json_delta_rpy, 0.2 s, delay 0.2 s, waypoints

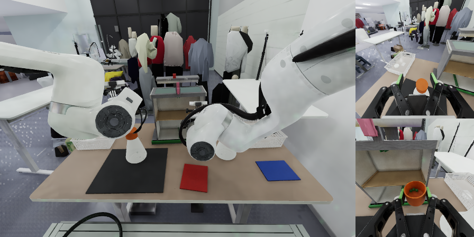R 564 -98 185, 98 -2 -20, 0 -100 7, 57. L 458 226 281, 87 37 -34, 39 -92 -1, 78. Camera -102 -43 547, 88 4 -47, 3 -100 -4

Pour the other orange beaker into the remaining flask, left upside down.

{"right": {"position": {"x": -35.1, "y": -102.8, "z": 42.9}, "rotation": {"roll": -13.5, "pitch": 0.7, "yaw": -8.2}, "grip": 0.22}, "left": {"position": {"x": 0.2, "y": 0.1, "z": 0.3}, "grip": 0.96}}
